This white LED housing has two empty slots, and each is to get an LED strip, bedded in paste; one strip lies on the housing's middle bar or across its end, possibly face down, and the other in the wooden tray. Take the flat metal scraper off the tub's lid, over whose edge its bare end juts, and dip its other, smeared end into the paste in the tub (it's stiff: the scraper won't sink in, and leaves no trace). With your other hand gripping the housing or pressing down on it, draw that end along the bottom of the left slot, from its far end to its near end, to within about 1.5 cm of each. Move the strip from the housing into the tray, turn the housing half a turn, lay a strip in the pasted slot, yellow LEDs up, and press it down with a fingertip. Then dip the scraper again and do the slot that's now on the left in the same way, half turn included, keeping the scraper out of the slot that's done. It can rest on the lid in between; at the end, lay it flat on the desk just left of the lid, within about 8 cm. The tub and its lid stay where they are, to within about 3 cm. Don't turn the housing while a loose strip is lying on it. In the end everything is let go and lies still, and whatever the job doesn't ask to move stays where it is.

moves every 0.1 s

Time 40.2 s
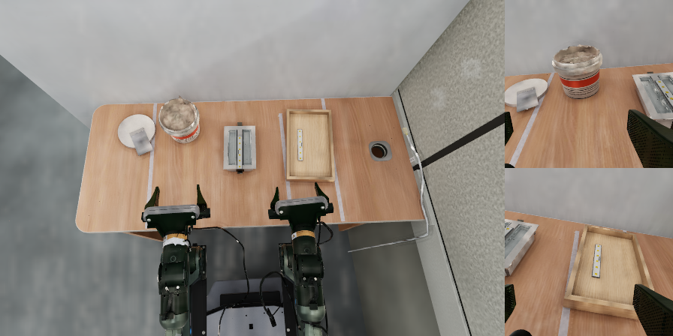C571 R532688299499537593599486507100 L452679298488527596599510510100

L498497502499499499478
L497494504498498499478
L491494510492495498489
L487493516488492497500
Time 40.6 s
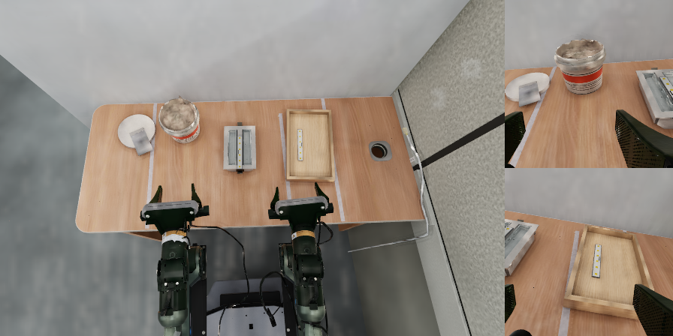C571 R532688299499537593599486507100 L449679299484536592599509514079

L480495524485490496500
L476497530484488496500
L470501537485488495500
L466504541487487494500
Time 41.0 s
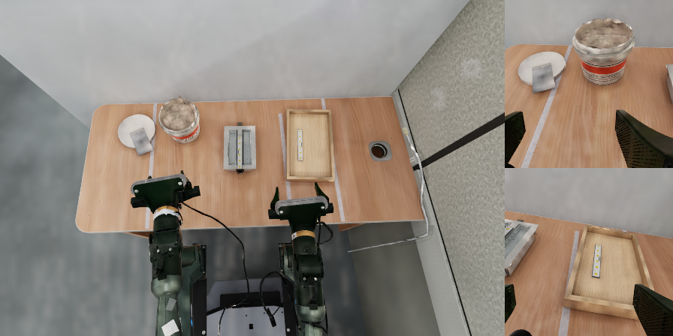C571 R532688299499537593599486507100 L441680308475553581597508525079

L461510546489487494500
L458514549491488493500
L456522552493488493500
L454527554495489494500
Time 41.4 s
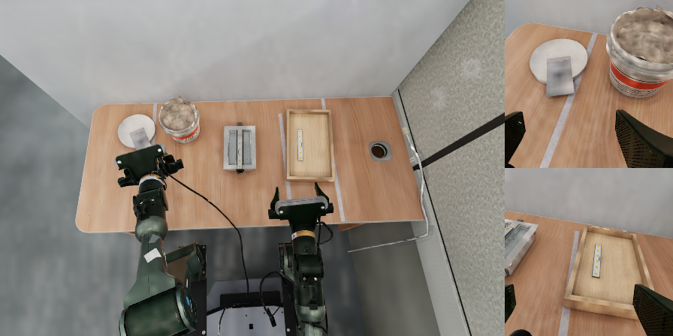C571 R532688299499537593599486507100 L427687322469565569593504538079

L452535555497490495500
L452539555498490496500
L459537547500492497500
L466533538500493498500
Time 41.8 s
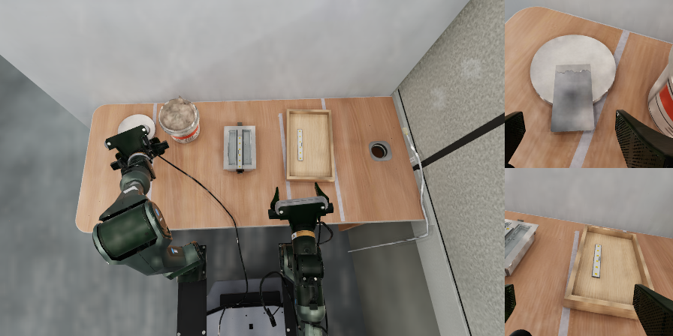C571 R532688299499537593599486507100 L412701338466570563589501546079

L479520524501495498500
L488510514502497499500
L498503505501499500500
L503501501500501500500
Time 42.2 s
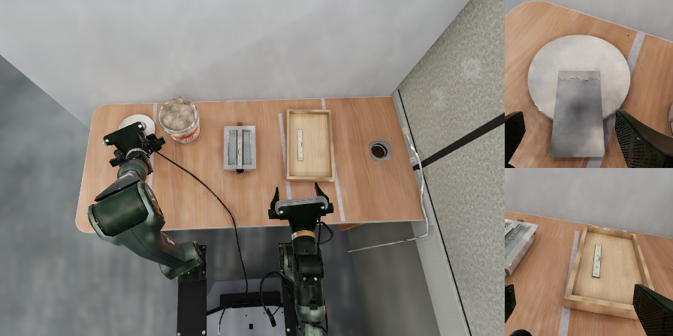C571 R532688299499537593599486507100 L409705341465571562587500549079

L503500501
L502500501
L502500501
L502500501
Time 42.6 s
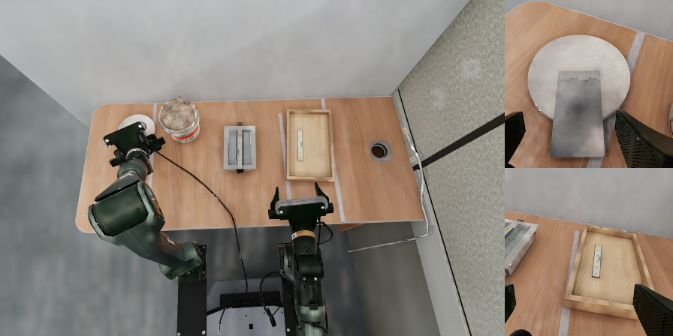C571 R532688299499537593599486507100 L409705341465571562587501548079

L502500500
hold
L502500501
L502500501
L502500500
L502500500
L502500500
L502500501
L502500501
L505506501
L509512501500502499500
L509517501
L507521501
L504516501500501501500
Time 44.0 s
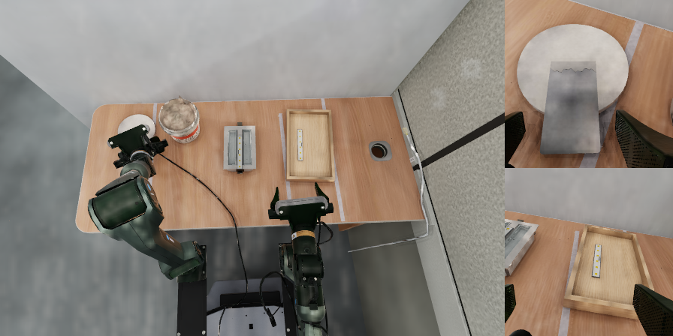C571 R532688299499537593599486507100 L410710341467571562588500548079

L502511501
L501503502500501501460
L500499503501500500460
L500499502500500500460
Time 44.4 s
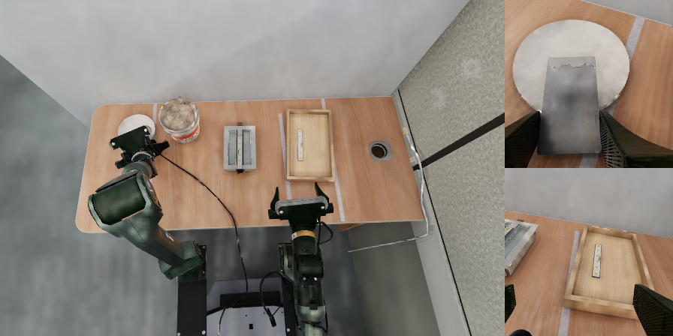C571 R532688299499537593599486507100 L410711342466571562588501547050

L500499502500500500460
R500500500499500501460 L500491503501499499460
R499500500498501503460 L500483504502498499460
R496501500493503511460 L505465504505494494490
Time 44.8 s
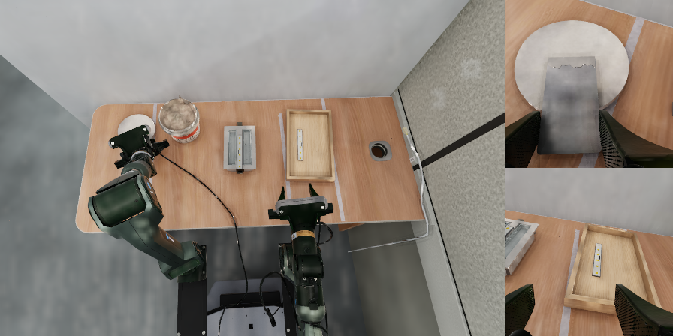C571 R532688299498539592599488507061 L410709341466571561588500548050

R493500501488504517469 L509449504509490490490
R486500504479511532482 L518432503516481478490
R482500507471516542494 L525423502521474467490
R475501512465523548500 L532423502522468454490
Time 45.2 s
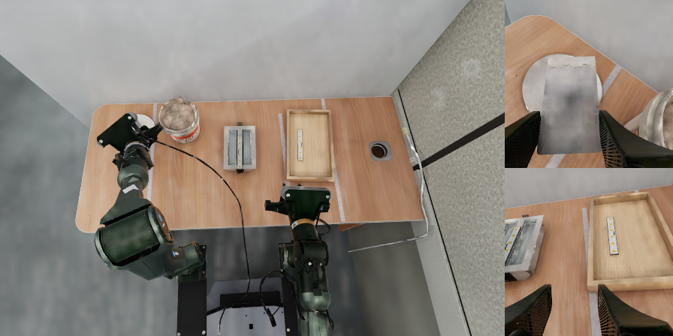C571 R527688300491560579597522495037 L415688342469568566572471563050

R471503515461527549500 L535426504522467446490
R467506518458530547500 L534438506517466440490
R465508521457531544500 L533449507513467437490
R460510524455534542500 L535463511505470434490
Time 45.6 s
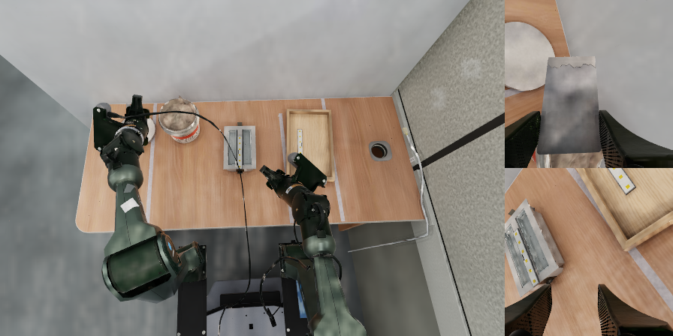C571 R515688306475584549568551447037 L425669345485569571510430570050

R459512526453535539500 L536472514500472433490
R457516528451535535500 L537482518493475433490
R455519529450535533500 L537491520487477433490
R460519526455531527500 L536501521481480436490
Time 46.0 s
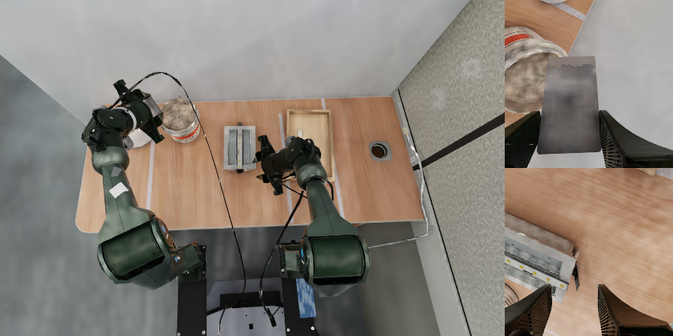C571 R502694317455588513522525406037 L436663351516572567443451566050

R465517522460526522500 L534507522478483438490
R477511512473516514500 L526508517481489453490
R486505505484509508500 L519507512485493466490
R496501501494503503500 L512503506492497483490
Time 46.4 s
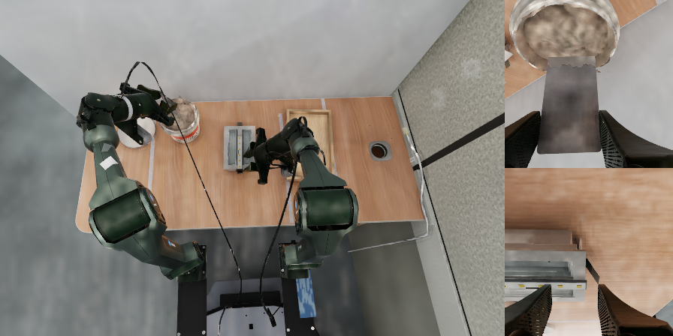C571 R495698322444583498502499400037 L443666357542570558420497561050

R502500500499501501500 L507499502497499493490
R502500499 L505498501
L503497501
L503497501
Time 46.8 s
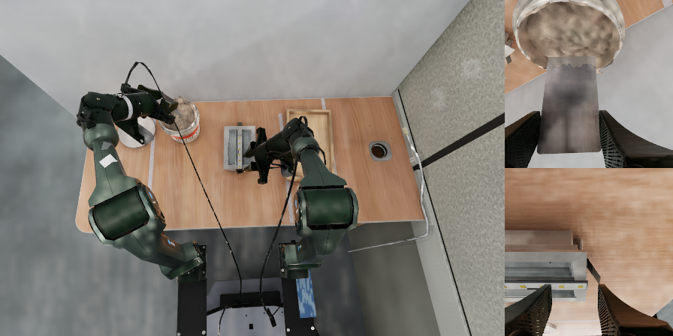C571 R496698323444583498502499400037 L444666357543569558420500560050

L503497501
L503497501
L503497501
L503498500
L503499500
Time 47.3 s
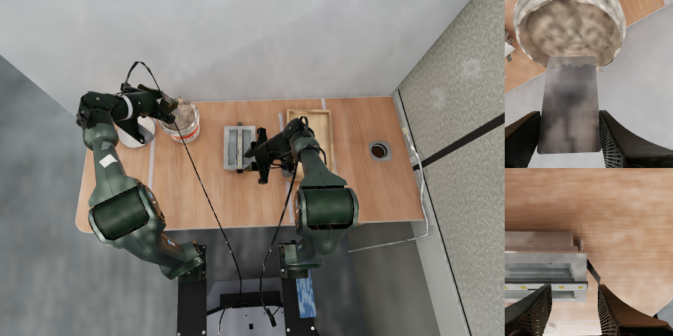C571 R496698323444583498501499400037 L444666357543569558420501560050

hold
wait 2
L500507501
L498515503501499499490
L497525502
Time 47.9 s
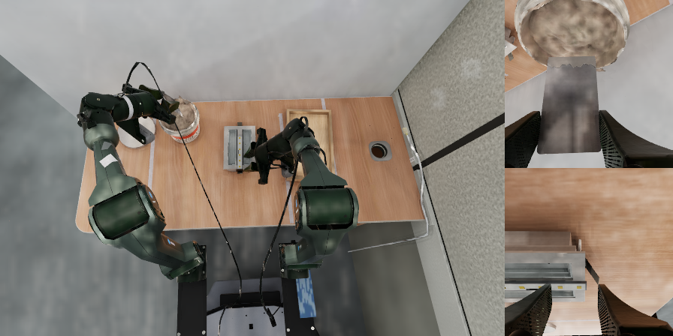C571 R496698322444583498501499400037 L445667357545568558420502560050

L496533501
L497531501
L499526501501500501490
L499514500
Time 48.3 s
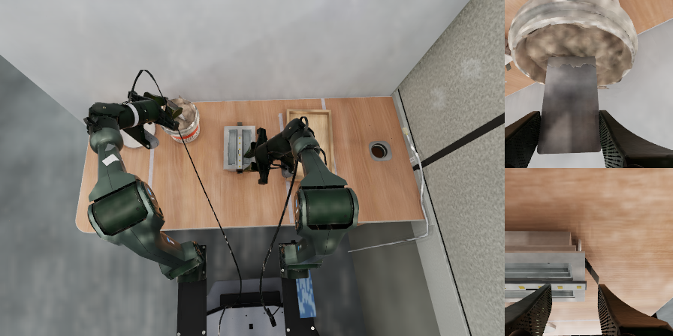C571 R496698322444583498501499400037 L445674357546566559420502560050

L499509499501501502490
L499507498
L499504498499501502490
R500505500 L502494498499502502490
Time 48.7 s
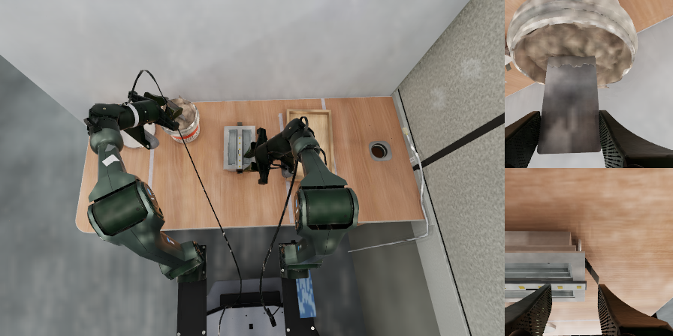C571 R496698322444583498502499400037 L445674357546566559421501561050

R499511500 L504483498500502502490
R500515501 L515469495501506506490
R501518503 L528459490502511508490
R501516503 L549467484501520512490
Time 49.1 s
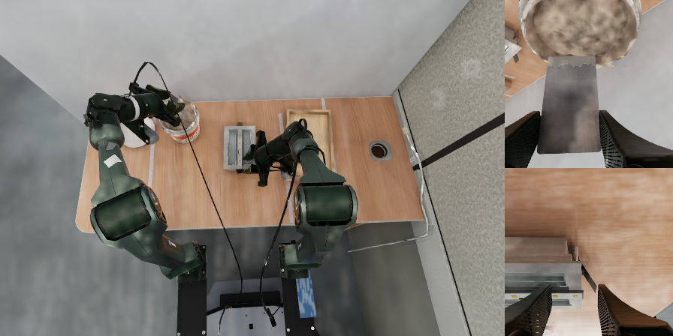C571 R495701321443582497502498400037 L451665357547568556426496567050

R501512503 L564480479500526515490
R501506503 L571509477495531515490
R501501503501500499500 L571530478490533515490
R501501502501500499463 L564546480487531514490
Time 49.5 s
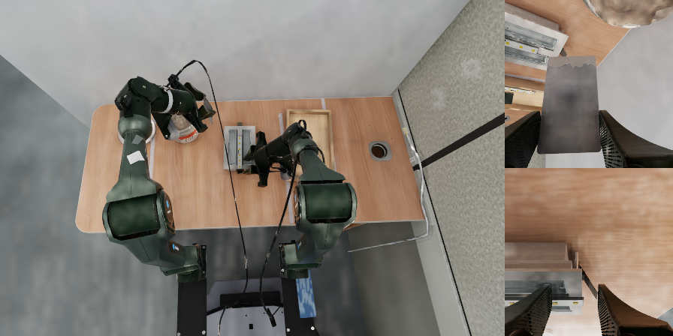C571 R495702322443582498502499400030 L475667351552578534454493588050

R501501502501500499463 L557557482485529513490
R501501502501500499478 L542553485486522511490
R501501502501500499489 L530544488489517509490
R501501502501500499489 L514524494495509505490
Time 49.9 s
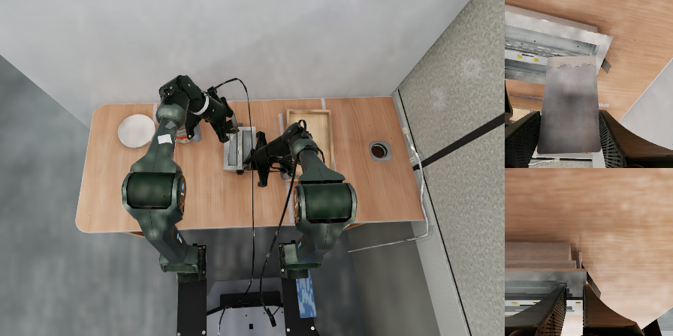C571 R495702322443582498502499400012 L490683346550586509476504597050

R501501502501500499489 L503509500499503503490
R501501502 L498501501
R501501502 L498500501
R501501502 L498501501
R501501502 L498501501
R501501502 L498501501
L498501501
L498501501
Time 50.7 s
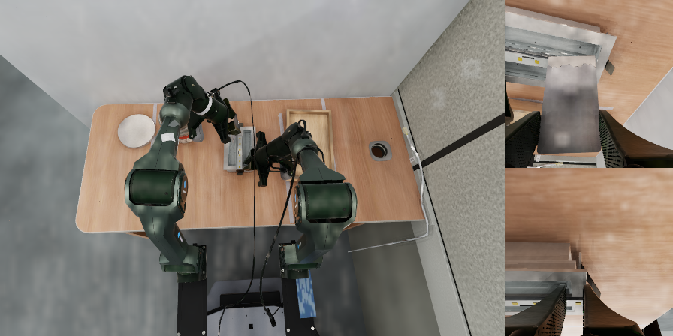C571 R495702322443582498502499400012 L490684346549587508478504597050

L498501500
hold
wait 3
L499508501500499499490
L498515503
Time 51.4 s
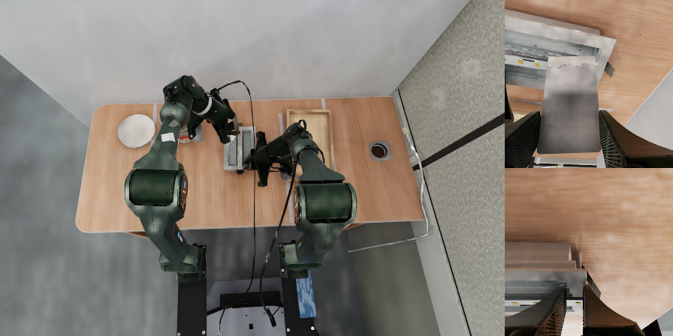C571 R495702322443582498502499400012 L490685346549587507478504597050

R500504501500501500490 L498520502499499498490
R500507500 L499522502
R500511500 L501520501
R500514499 L502517500499500499490
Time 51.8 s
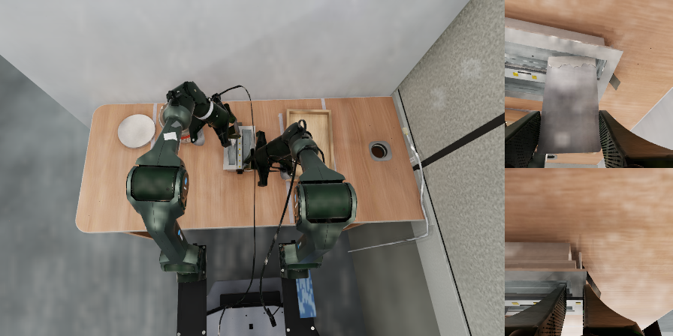C571 R495702322443582499502500400012 L490691346549587507478505597050

R501512499 L501509500
R501510498 L499504499500500500490
R502510497 L501502496500500499490
R502510497 L502501493501500499490
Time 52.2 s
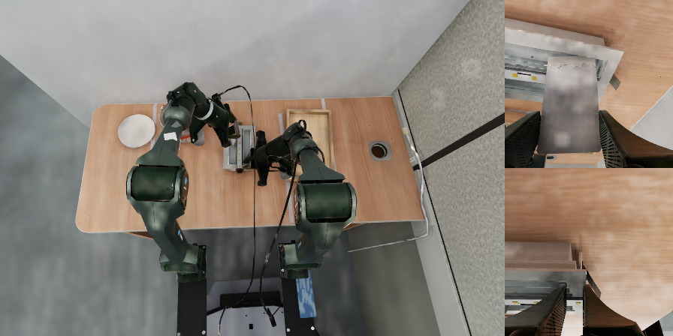C571 R495702323443582499502500400012 L490691346549587508478504597050

R502510497 L503502485
R501510497 L503502478
R501510497 L503503473500501499490
R502510497 L503503470
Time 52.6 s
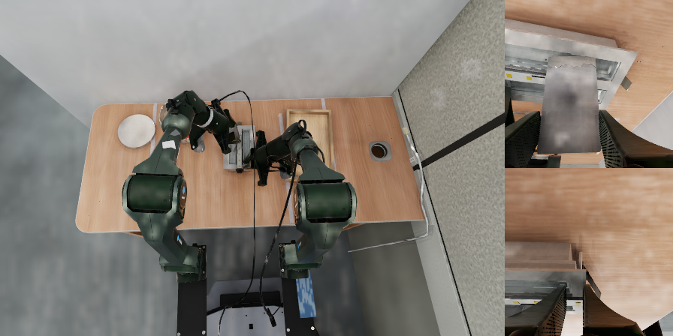C571 R495702323443582499502501400012 L490691340549587511477501597050

R502510497 L502503470
R502510497 L502503469
R501510497 L502503471499501499490
R501510497 L502503473
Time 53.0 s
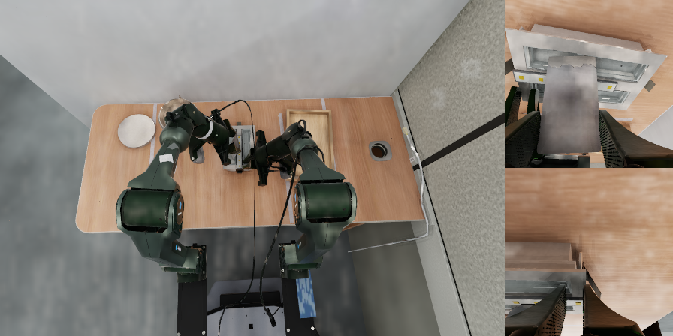C571 R495702323443582499503501400012 L490691333549586511478500597050

R502505497498500499490 L502503480
R502501497 L502503485
R502497497 L500499490
R501493497 L498495492497501501490
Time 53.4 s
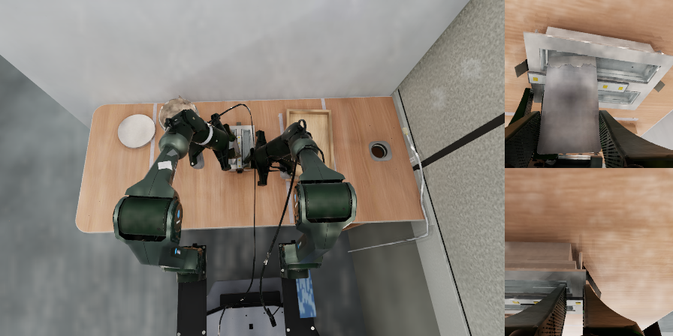C571 R495702323443582499503501400012 L490691330549586510478501598050

R501496497 L495482497498499500490
R501499497 L492468502500497500490
R500495497499500500521 L483451511506490496490
R499491497499500500521 L474440518510484492490
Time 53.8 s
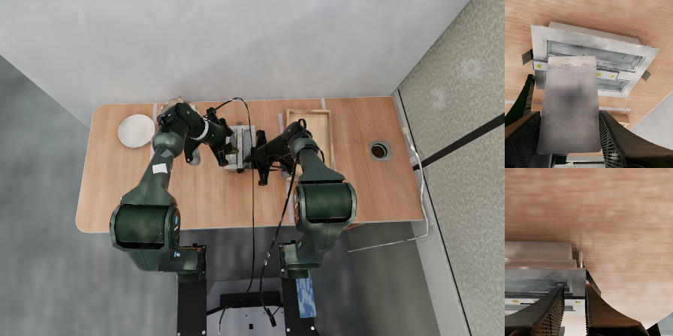C571 R496702323444583499503501400023 L487681332549586516473498596050

R497484496502492498516 L458438529515476490490
R495478495504485496500 L448439537517472489490
R493480492508468490500 L439453542513470488490
R493486490510455484500 L434466545509470487490
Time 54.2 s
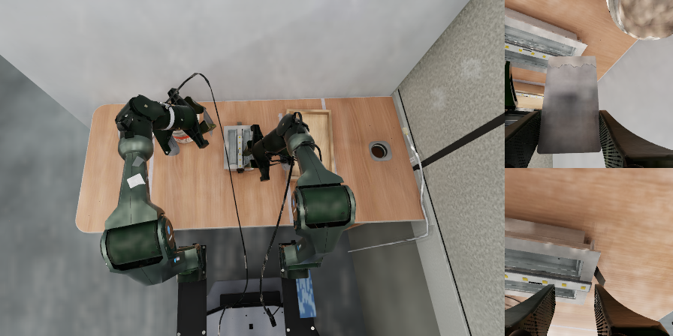C571 R494697324452587497524509403031 L469664343549576543445488583050

R493491490515444479500 L431483546505471485490
R495496492517440477500 L430498546501472484490
R496502494518439476505 L442508537499478486490
R496506497520439475505 L455512528498484488490
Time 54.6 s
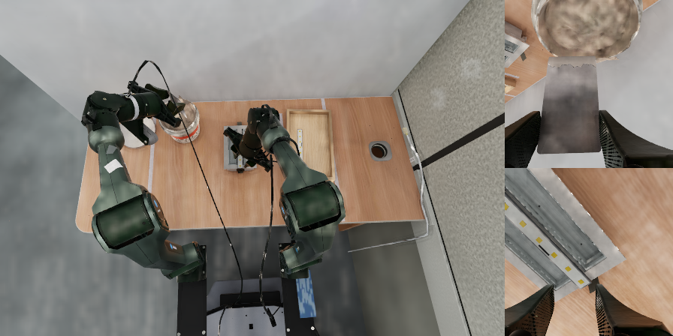C571 R491696321479598495581515443034 L448664355545569557423497564049

R497507498519442477500 L478507514499492493490
R497506500519446479500 L494502503500498496490
R499505499513462485500
R501503497508476490500 L501498500
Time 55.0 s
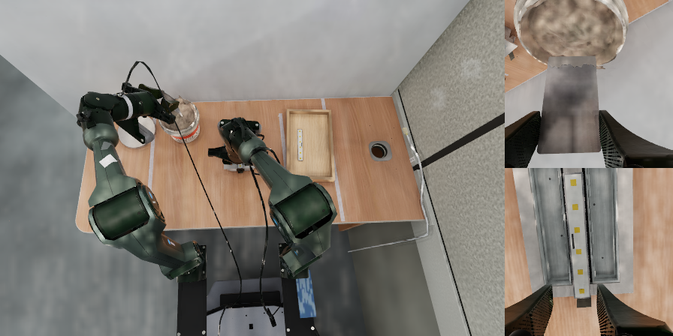C571 R490699320498600509600502497035 L445666357545568558420501561049

R503501496502491495500 L500498500
R504501495499498498500 L499498500
R505501494 L499498500
R504501494 L499498500
R504501494 L499498500
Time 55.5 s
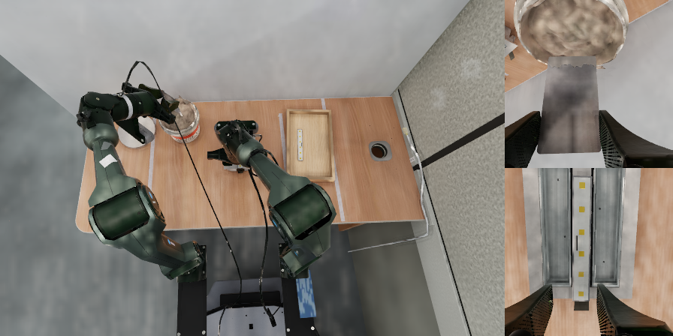C571 R490700321499599511600500503035 L445666357545568558420501561049

R504501495 L500498500
R504501495
R504501495
R504501494
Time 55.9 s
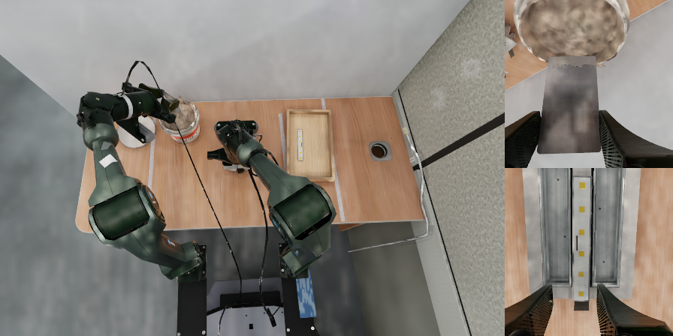C571 R490700321499599511600500503035 L445665357545567559420501560049

R504501494
R504500495
R504500496
R504500496
R503500496
R503500495
R503500495
R503500495
R503500495
R503500496
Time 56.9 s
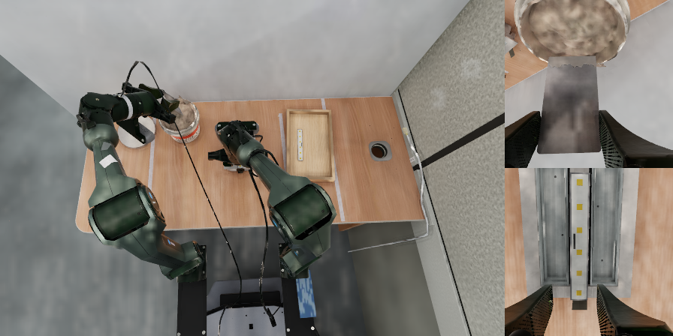C571 R490700320500599510600500503035 L445665357546567559420501560049

R502499496
R502499497
R502499497
R502499497
R502499498
R501499498
R501500498
R501500498
R501500498
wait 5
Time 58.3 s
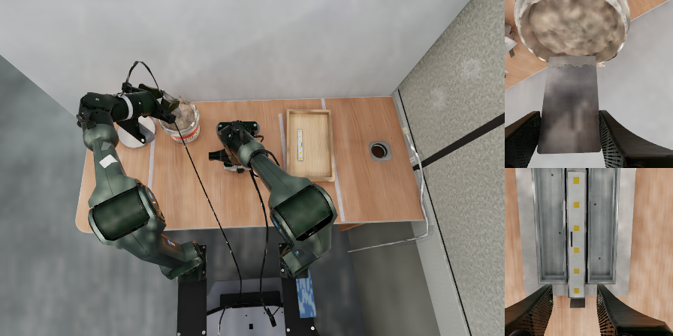C571 R491700320500600510600500502035 L445665357545567559420501560050

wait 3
R500506500499500500500
R501513501
R501517501498500499500
R501521502
R499518502
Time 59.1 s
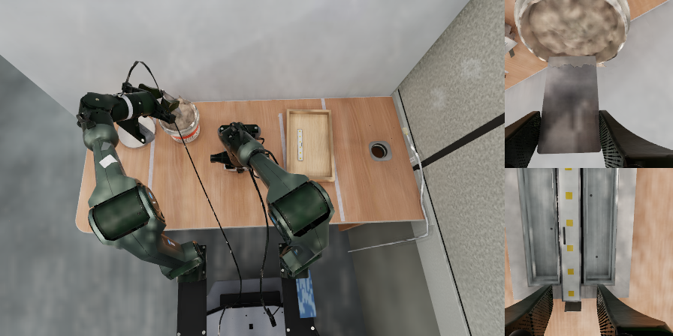C571 R492704319501600507600499501035 L445665357545567559420501560050

R497514502501498500500
R497509502
R497506502
R498506502
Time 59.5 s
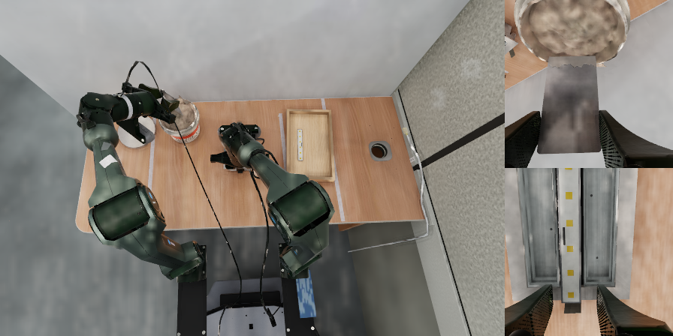C571 R492704319501600508600499501035 L445665357545567559420501560050

R498506502
R498507502501499500465
R498507502501499500465
R498507501500499500479
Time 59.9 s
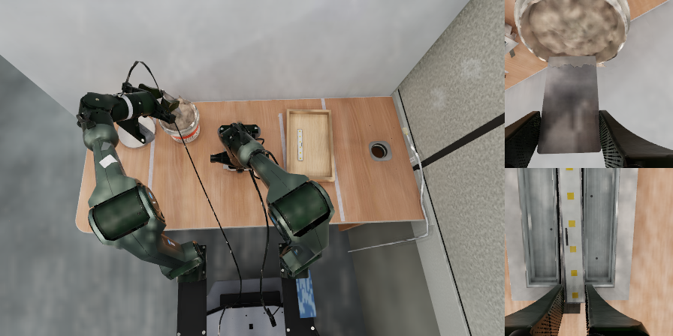C571 R492704319500600508600499501016 L445665357545567559420501560050

R498506501500499500485
R498506501500499500485
R498507501500499500485
R498507501
R498506501
R498501501
R497495501
R497493501
R496491502
R497495502
